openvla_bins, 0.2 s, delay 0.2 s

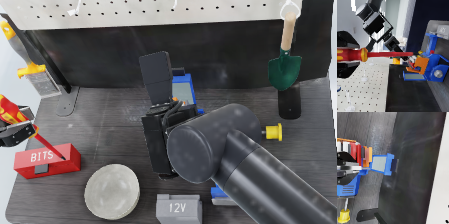R 30 4 784, 17 -19 97, 96 -18 -21, 7. L -238 16 662, 96 -27 11, -28 -71 65, 24. Camera 856, -19 -51 -84

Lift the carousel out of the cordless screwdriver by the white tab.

120 136 123 139 129 102 0 130 128 128 128 128 128 0
